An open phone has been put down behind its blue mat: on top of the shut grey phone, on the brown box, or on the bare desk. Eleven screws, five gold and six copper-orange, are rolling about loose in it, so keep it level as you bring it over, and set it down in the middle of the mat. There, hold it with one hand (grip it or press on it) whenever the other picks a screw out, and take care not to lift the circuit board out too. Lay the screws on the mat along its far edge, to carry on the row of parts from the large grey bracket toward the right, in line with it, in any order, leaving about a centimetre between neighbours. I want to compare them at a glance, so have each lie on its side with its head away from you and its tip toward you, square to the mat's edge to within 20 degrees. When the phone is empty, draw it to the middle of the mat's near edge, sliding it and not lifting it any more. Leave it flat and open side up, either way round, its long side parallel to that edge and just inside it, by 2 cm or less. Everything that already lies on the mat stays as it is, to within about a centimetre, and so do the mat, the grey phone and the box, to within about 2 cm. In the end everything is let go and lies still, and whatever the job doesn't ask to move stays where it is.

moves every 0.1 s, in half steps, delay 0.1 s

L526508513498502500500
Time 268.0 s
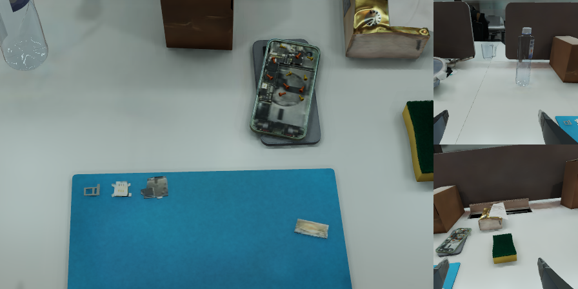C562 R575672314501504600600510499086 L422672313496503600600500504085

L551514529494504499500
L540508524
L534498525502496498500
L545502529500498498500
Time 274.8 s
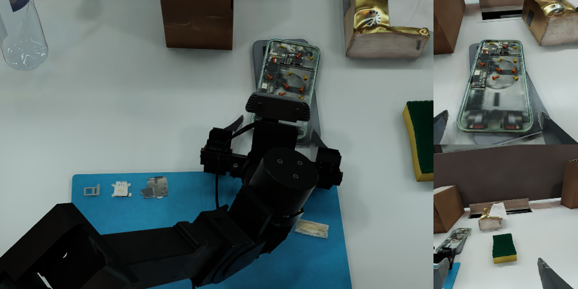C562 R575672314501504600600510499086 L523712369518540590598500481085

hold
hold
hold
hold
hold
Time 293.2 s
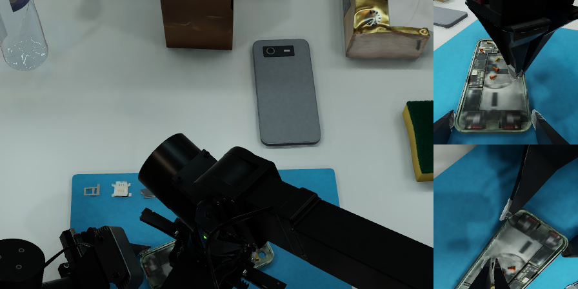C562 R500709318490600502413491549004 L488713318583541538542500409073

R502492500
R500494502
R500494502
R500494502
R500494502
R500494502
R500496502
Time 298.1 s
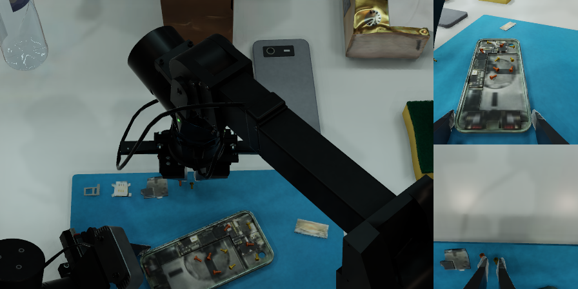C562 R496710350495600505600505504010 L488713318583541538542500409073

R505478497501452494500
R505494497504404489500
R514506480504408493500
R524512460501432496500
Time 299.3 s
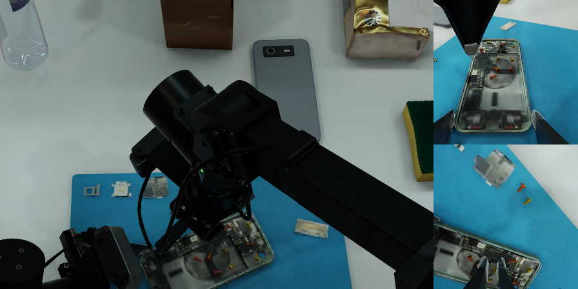C562 R501708331493600502565503576010 L488713318583541538542500409073

R487500473501480504500
R493500486501488504500
R494500491500490502500
R493500486500490502500
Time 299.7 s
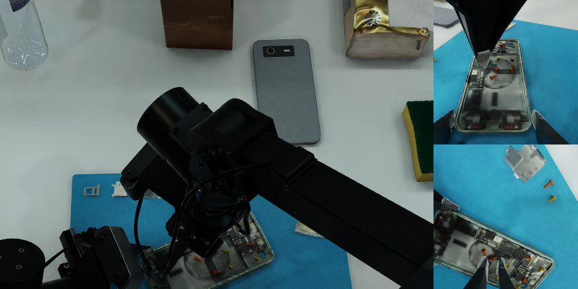C562 R500708328492600502558503581010 L488713318583541538542500409073

R491500482500488502500
R491500482500486502500
R491500484501486504500
R493502486500490502500
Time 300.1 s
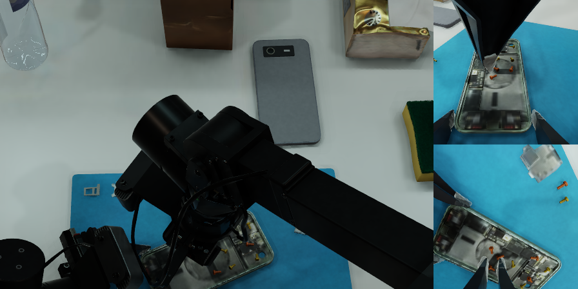C562 R499708325491600502552503585010 L488713318583541538542500409073

R493500493
R496500497
hold
hold
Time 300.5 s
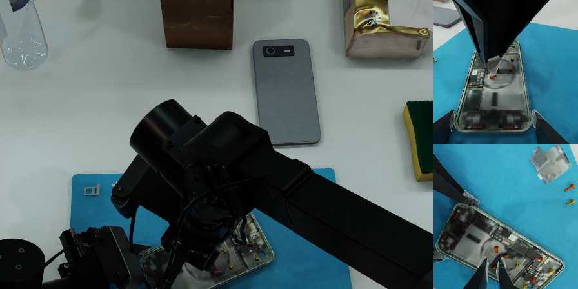C562 R498707324491600502551503586010 L488713318583541538542500409073

hold
hold
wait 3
R500522502500498500500
R499540504
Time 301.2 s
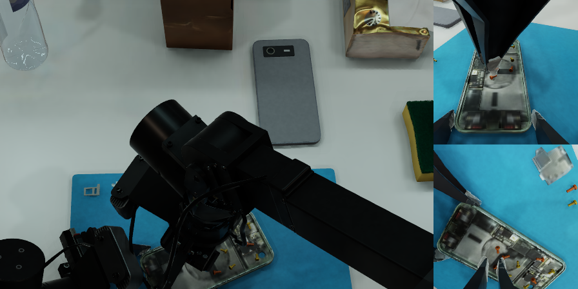C562 R498708324490600502550504586010 L488713318583541538542500409073

R499536504
R499526504
R497522504
R500518502
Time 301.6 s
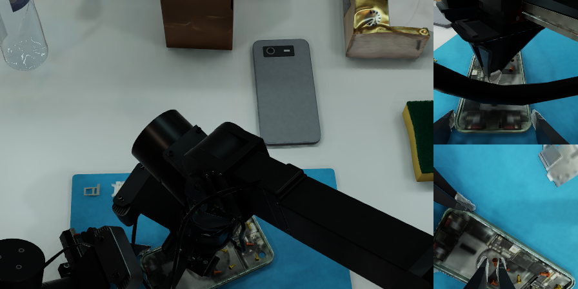C562 R498713324490600501550504587010 L488713318583541538542500409073

R500510502
R500508502502498500489
R500508502502498500489
R498508498
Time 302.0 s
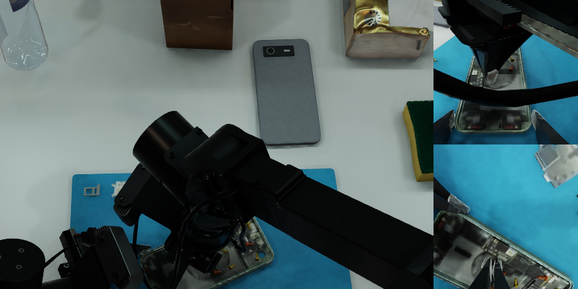C562 R498714325491600503549502587004 L488713318583541538542500409073

R498508498
R498508498
R498480498
R498450498
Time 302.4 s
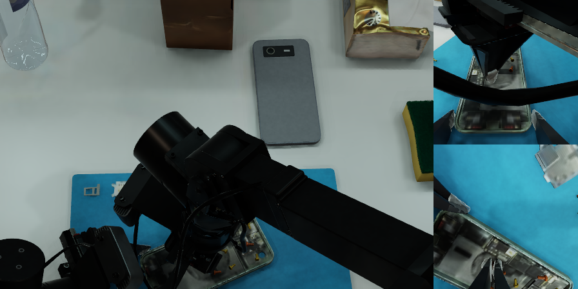C562 R498713325490600503549502587004 L488713318583541538542500409073

R501456496
R502472498
R502490498
R502492500
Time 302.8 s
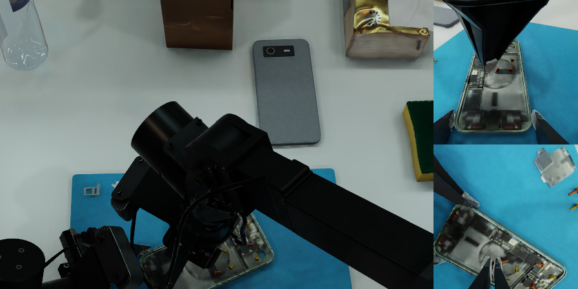C562 R498709325490600501549504587004 L488713318583541538542500409073

R500492500
R500492500
R500492500
R500494502
R500496502
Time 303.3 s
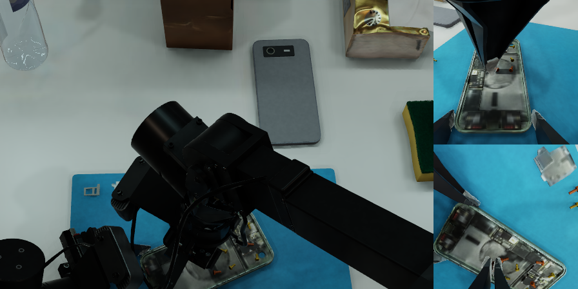C562 R498708324490600502549504587004 L488713318583541538542500409073

hold
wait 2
R501498515498512500497
R505498527496524497497
R505504536496532497497
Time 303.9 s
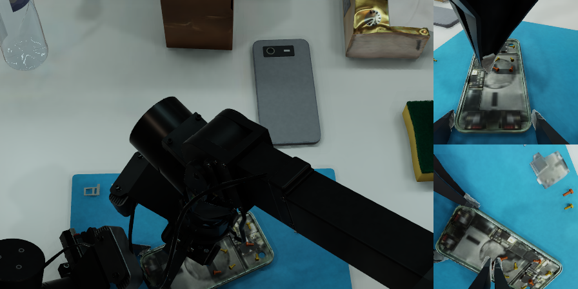C562 R497706327489599503553503585004 L488713318583541538542500409073

R511512535495534495497
R509510534495534495497
R508508534495534495497
R508508522493570496497
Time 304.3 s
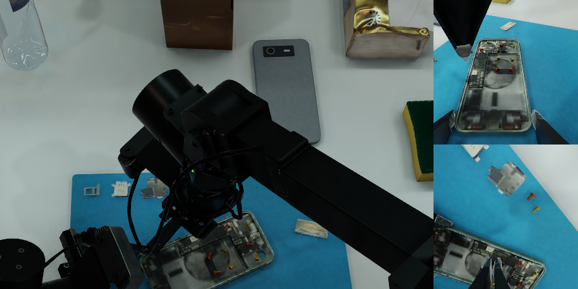C562 R498707334492600503569503573004 L488713318583541538542500409073

R509508508490606500497
R508508520490598500497
R508508542495572497497
R511514555495554495497
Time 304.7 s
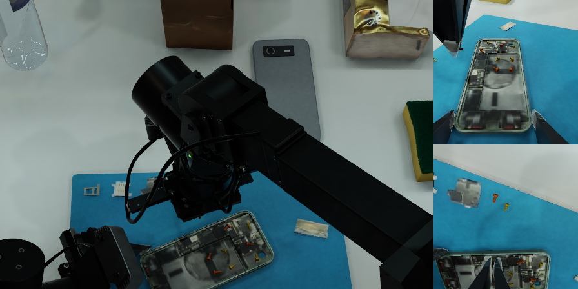C562 R498706339493600503596505529004 L488713318583541538542500409073

R514520554495548493497
R513528539497534493497
R509532528497522495497
R506530520498512498497
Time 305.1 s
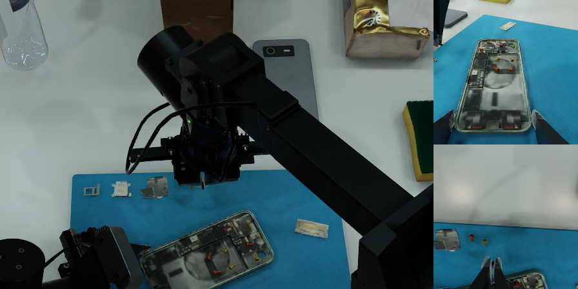C562 R500710347497600503600503507004 L488713318583541538542500409073

R505526517498506498497
R504522513
R503522507
R504516503
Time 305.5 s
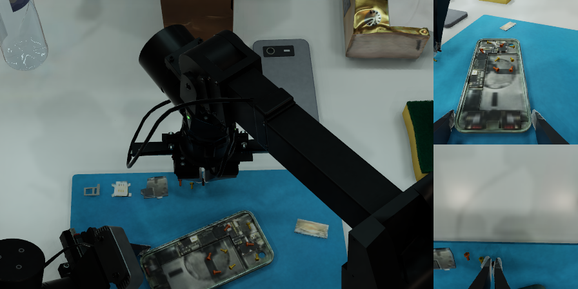C562 R500713349497600503600503505004 L488713318583541538542500409073

R504514503
R506512501498502498514
R506512501498502498506
R504498501
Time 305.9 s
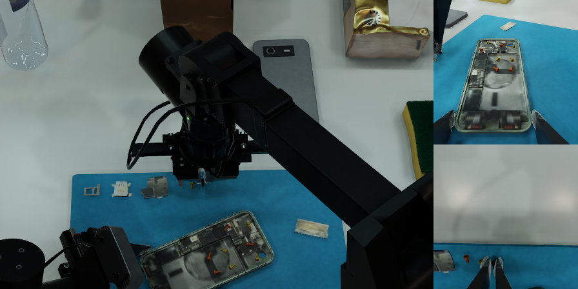C562 R500713349497600503600503505012 L488713318583541538542500409073

R504486501
R506472481498512498500
R509470463498520500500
R509478443498534500500
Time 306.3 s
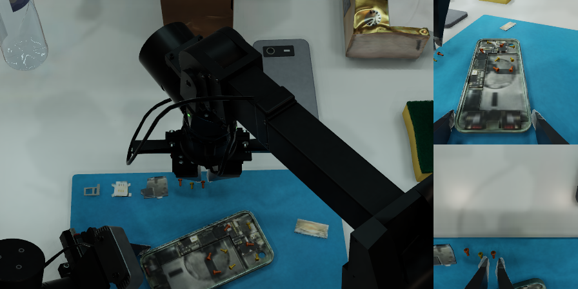C562 R501710346499600501600501500009 L488713318583541538542500409073

R502484437500542502500
R503496435500546502500
R502500439500546502500
R501498464500532500500
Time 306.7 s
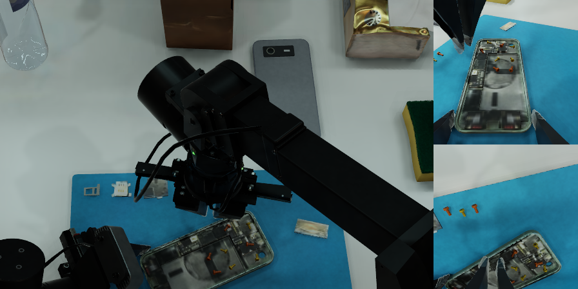C562 R502708333499600500597500475009 L488713318583541538542500409073

R500498469500528500500
R504500468500526500500
R503500464500526500500
R502498472502522500500
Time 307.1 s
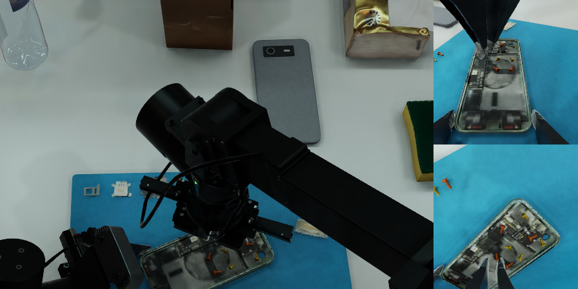C562 R503708327500600499592500461009 L488713318583541538542500409073

R500500478500518500500
R501500484500516500500
R503500486500514500500
R503500484500512500500
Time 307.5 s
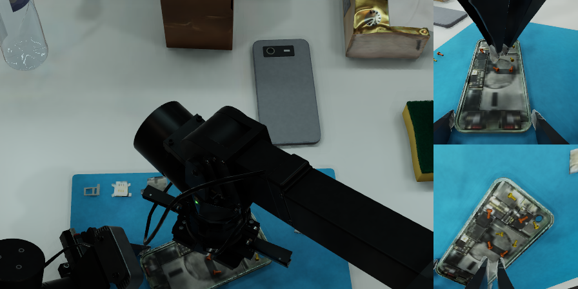C562 R503708323500600499588499452009 L488713318583541538542500409073

R501500484500512500500
R499500484500512500500
R500500492500556500500
R500500498500600502500
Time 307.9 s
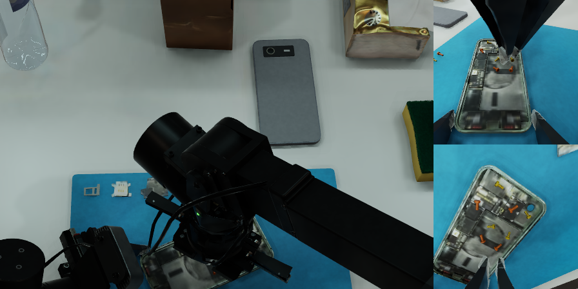C562 R503708320500600499581499441009 L488713318583541538542500409073

R502500500500628502500
R502500500500634502500
R500498500500590502500
R502500500500542500500
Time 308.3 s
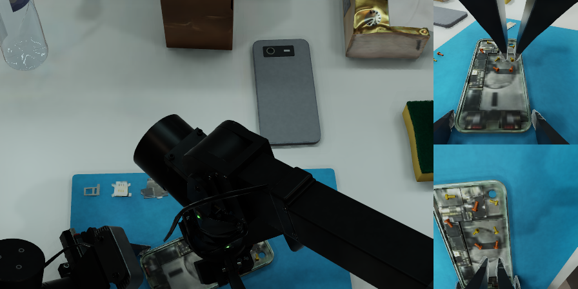C562 R503708320499600500523500403009 L488713318583541538542500409073

R502500498500512500500
hold
hold
hold
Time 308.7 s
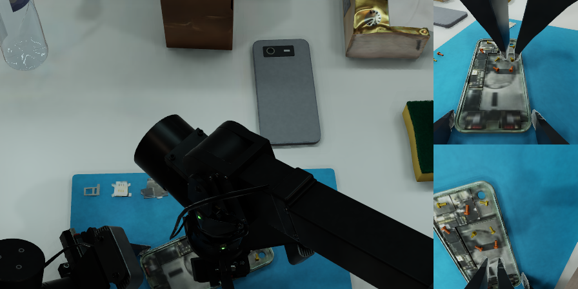C562 R503708320499600500518500402009 L488713318583541538542500409073

R502520500500506498500
R504538501500510498500
R504532501500508500500
R504528503
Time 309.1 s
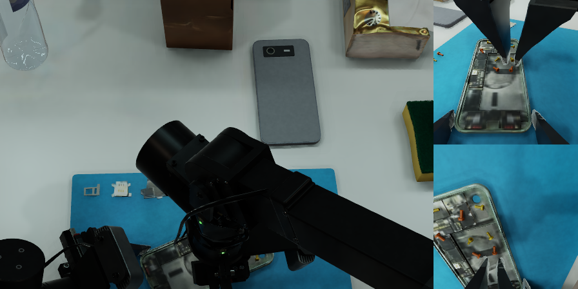C562 R504712320499600500514500401009 L488713318583541538542500409073

R501526504
R500520502
R502514500
R502508498498500498491
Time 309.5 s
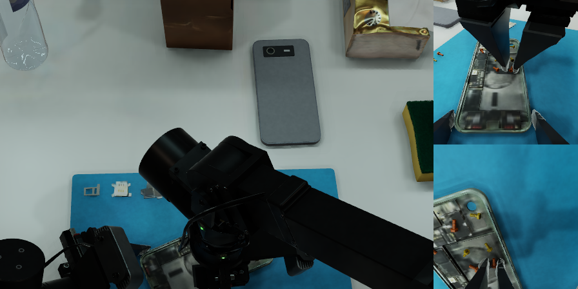C562 R504714321499600500514501401009 L488713318583541538542500409073

R502506498498500498491
R502506498
R502506498
R502506498
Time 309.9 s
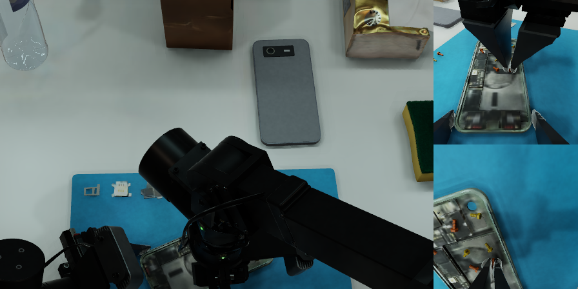C562 R504714321499600500514500401004 L488713318583541538542500409073

R502476498
R502448498
R502454498
R502474498
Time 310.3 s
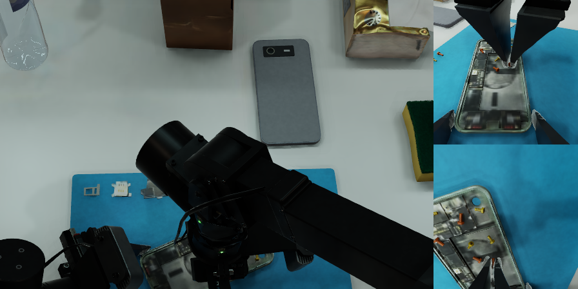C562 R504709321499600500514500401004 L488713318583541538542500409073

R500490498
R500492500
R500492502
R498492502
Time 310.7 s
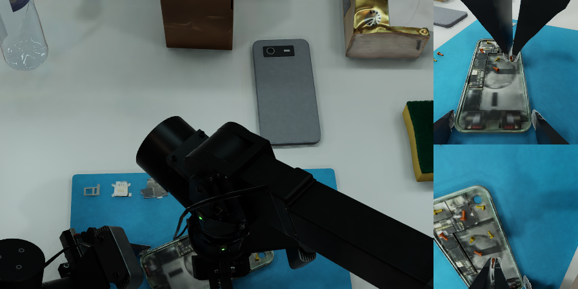C562 R504708321500600499514499401004 L488713318583541538542500409073

R498494502
R500496502
R500496500
hold
hold
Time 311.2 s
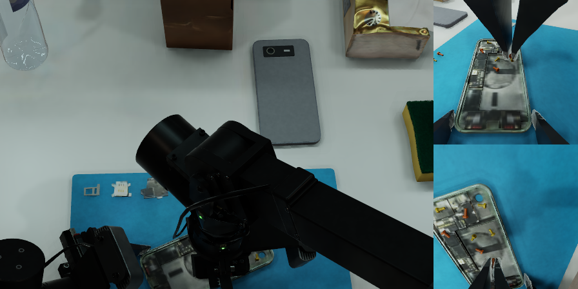C562 R504708321499600500514500401004 L488713318583541538542500409073

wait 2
R501500515500486500497
R500500529500470500497
R501502537500460500497
R503508537500458498497
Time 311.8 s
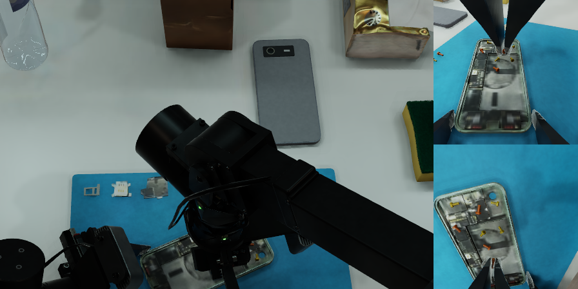C562 R503707325499600501527501404004 L488713318583541538542500409073

R503506535500458498497
R503506535500458498497
R503506537500458498497
R503506537500458498497
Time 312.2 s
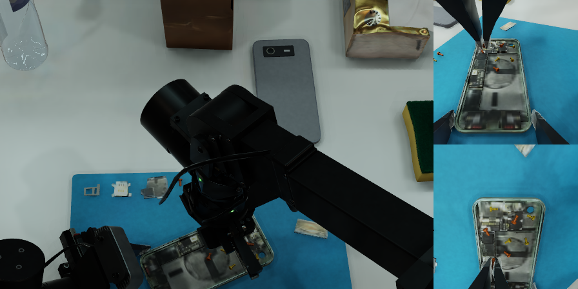C562 R503707331499600501549501413004 L488713318583541538542500409073

R505506538500456498497
R505504536500456498497
R503506535500456498497
R503506535500458498497
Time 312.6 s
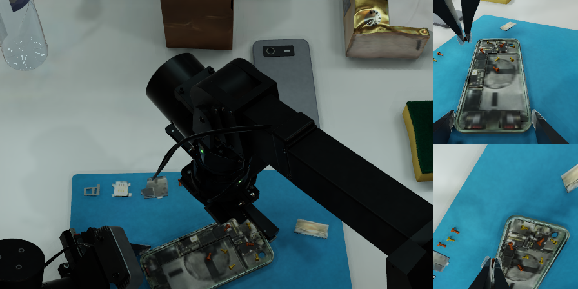C562 R504707338499600501570502428004 L488713318583541538542500409073

R503506537500458498497
R503506537500458498497
R504506523501424496497
R503506507501390494497
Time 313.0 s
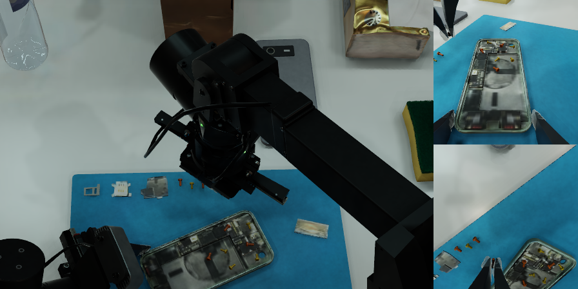C562 R504707345499600502588502452004 L488713318583541538542500409073

R502504500501370494497
R500506500501364496497
R500506500503362496497
R498506502503362496497
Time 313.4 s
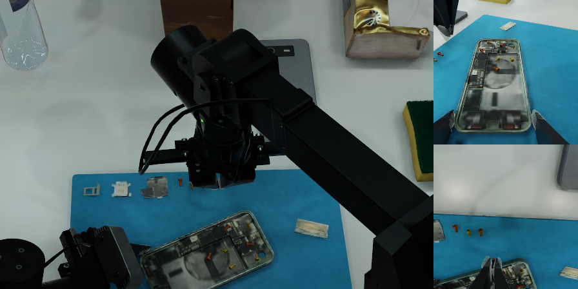C562 R504707345500600501595500530004 L488713318583541538542500409073

R498506502503364496497
R497502504503362496497
R496502501503362496497
R496504501502362498497
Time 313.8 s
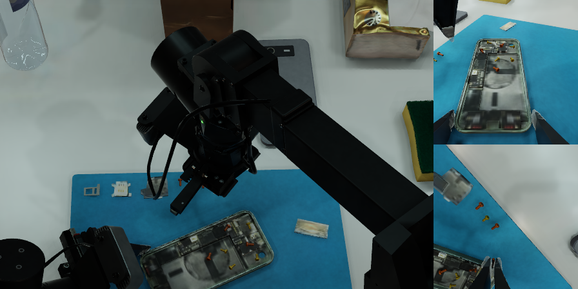C562 R505707345500600502543498590004 L488713318583541538542500409073

R496506499500362498497
R496504501500362498497
R496502501500362498497
R496504499500362498497
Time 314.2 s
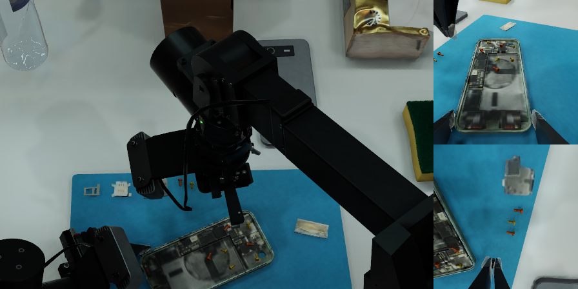C562 R505707345500600502462498592004 L488713318583541538542500409073

R496506497501362496497
R496506497501364496497
R496504499500364498497
R496504499500362498497
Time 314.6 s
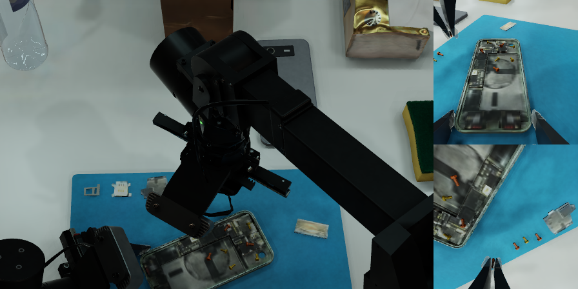C562 R505707345500600502406500534004 L488713318583541538542500409073

R495514505500410500497
R496522511500458502497
R495526513498488502497
R498526512
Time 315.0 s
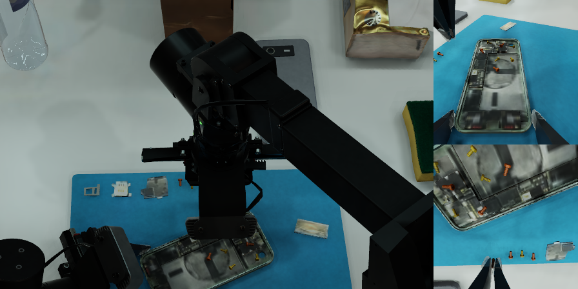C562 R504710346500600503400500496004 L488713318583541538542500409073

R498522512
R497522514
R498520510
R497520504
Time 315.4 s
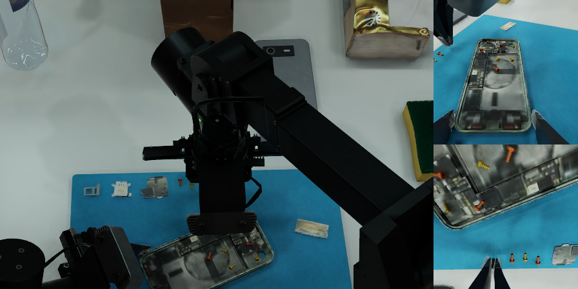C562 R505713349500600502400500496004 L488713318583541538542500409073

R496514501
R496512499
R498508498497498504514
R498508500497498504507
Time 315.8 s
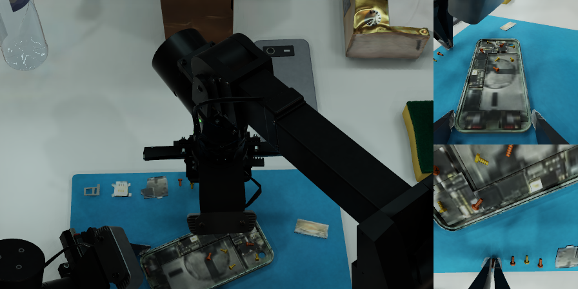C562 R504714349500600502400500496006 L488713318583541538542500409073

R498494498
R498476500
R498468477498508502500
R497464455493516503500
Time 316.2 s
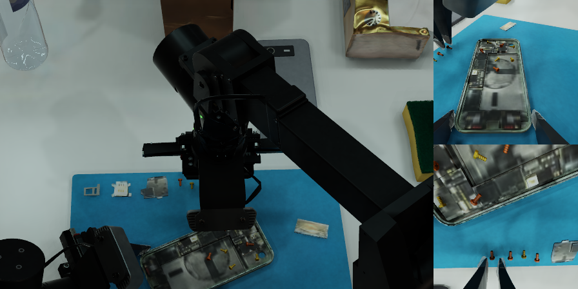C562 R504711349499600502400499496011 L488713318583541538542500409073

R493476433489526504500
R490486429489530506500
R491496443491526504500
R490496455495524505500
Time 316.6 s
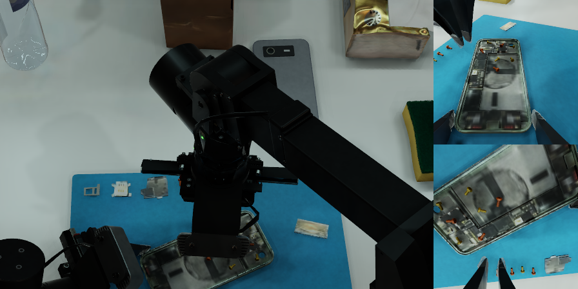C562 R504708336498600496401499511011 L488713318583541538542500409073

R493496462495520505500
R493498464495518503500
R491498472495516503500
R494498480497510504500
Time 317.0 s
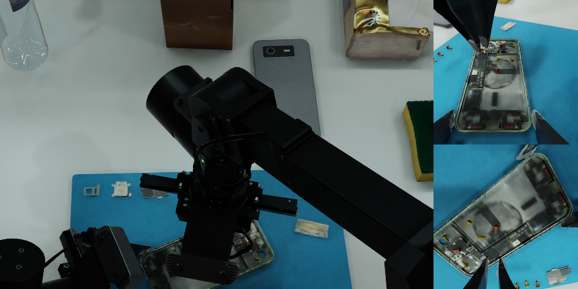C562 R503708330497600494402499521011 L488713318583541538542500409073

R495496483497508504500
R495496483497508504500
R494498480495508503500
R494498480495508503500
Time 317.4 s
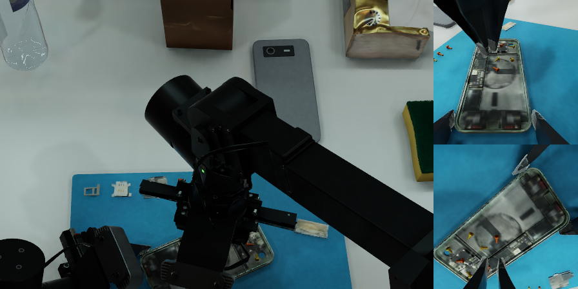C562 R503708327496600493403498526011 L488713318583541538542500409073

R496498481498508502500
R495498485498508502500
R496496491
R497498495
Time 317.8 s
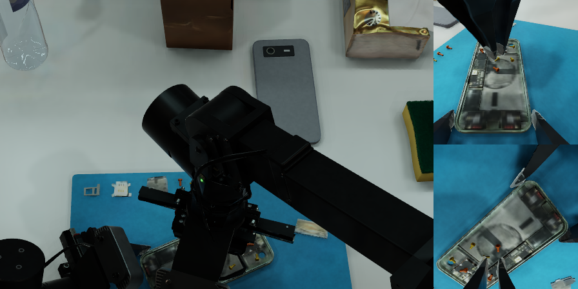C562 R503708325496600492404499529011 L488713318583541538542500409073

R496498497
R496498497
R496498497
hold
hold
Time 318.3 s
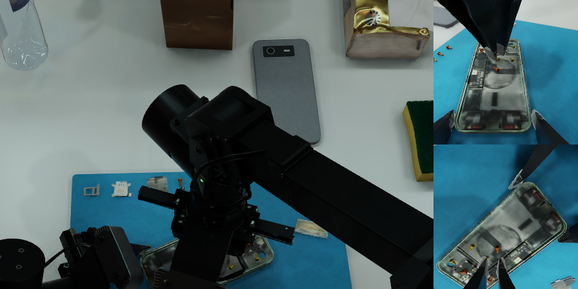C562 R502708325496600491405499530011 L488713318583541538542500409073

hold
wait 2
R498518498
R496538497
R496530499
